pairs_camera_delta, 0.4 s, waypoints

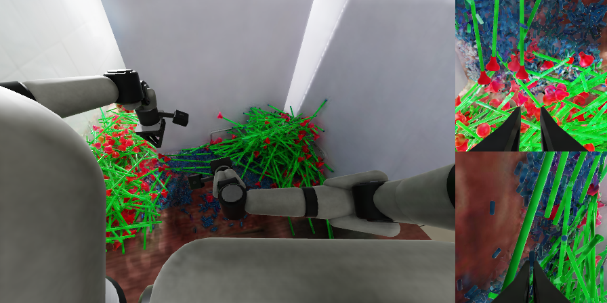R -21 72 664, -10 0 100, -24 -97 -2, 3. L -224 -27 597, -1 71 71, 12 70 -70, 16. Base. Camera 594, 0 -70 -72

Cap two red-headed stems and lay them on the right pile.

R: position x=+19 y=-8 z=-10 rotation rx=+15.3 ry=-2.3 rz=-1.9 grip=-3 | L: position x=+0 y=+0 z=+0 rotation rx=-0.7 ry=+0.2 rz=-0.1 grip=+1 | base forward=+0 left=+0 turn_left=+0.1
